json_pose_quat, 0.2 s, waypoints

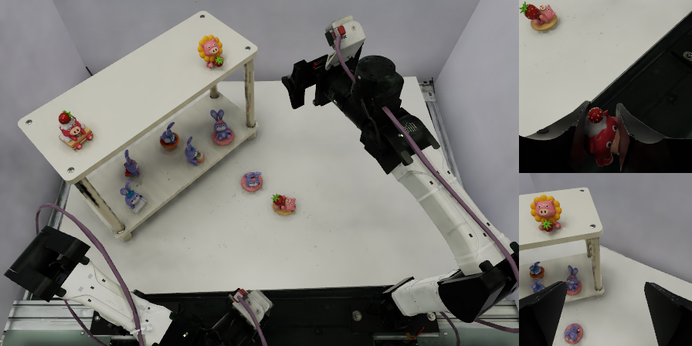R 384 -84 418, 86 50 -9, 50 -87 1, 82. L 14 2 118, 70 -66 -27, -69 -73 -2, 28. Camera -165 9 952, 51 0 -86, -1 -100 0
{"right": {"position": [0.384, -0.084, 0.418], "rotation": [0.173, -0.712, -0.193, -0.652], "gripper": 0.082}, "left": {"position": [0.014, 0.002, 0.118], "rotation": [0.218, 0.739, -0.299, 0.563], "gripper": 0.028}}

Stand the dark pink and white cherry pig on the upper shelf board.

{"right": {"rotation": [0.173, -0.711, -0.193, -0.653], "gripper": 0.083}, "left": {"position": [0.015, 0.002, 0.121], "rotation": [0.218, 0.738, -0.293, 0.567], "gripper": 0.000}}
